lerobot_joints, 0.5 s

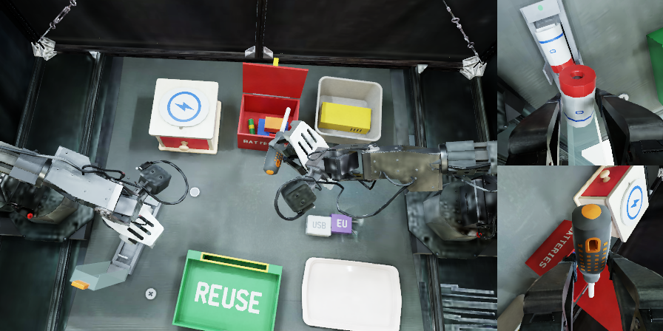R joints -2 -10 32 -35 31 -34, 85 -48 198, 31 61 -72, 43 59 68, 29. L joints -14 -15 43 -5 63 -70, -75 251 106, -8 6 -100, -53 -85 0, 32. Camera -182 12 923, 30 0 -95, 4 -100 1
{"right_j1.pos": -2.4, "right_j2.pos": -9.6, "right_j3.pos": 32.0, "right_j4.pos": -35.1, "right_j5.pos": 31.1, "right_j6.pos": -33.5, "right_grip.pos": 41, "left_j1.pos": -14.1, "left_j2.pos": -15.2, "left_j3.pos": 43.0, "left_j4.pos": -5.0, "left_j5.pos": 62.6, "left_j6.pos": -70.5, "left_grip.pos": 45}

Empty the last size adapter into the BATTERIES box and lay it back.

{"right_j1.pos": -2.4, "right_j2.pos": -9.6, "right_j3.pos": 32.0, "right_j4.pos": -35.1, "right_j5.pos": 31.1, "right_j6.pos": -33.5, "right_grip.pos": 22, "left_j1.pos": -8.5, "left_j2.pos": -9.0, "left_j3.pos": 32.5, "left_j4.pos": 4.0, "left_j5.pos": 65.2, "left_j6.pos": -47.5, "left_grip.pos": 27}
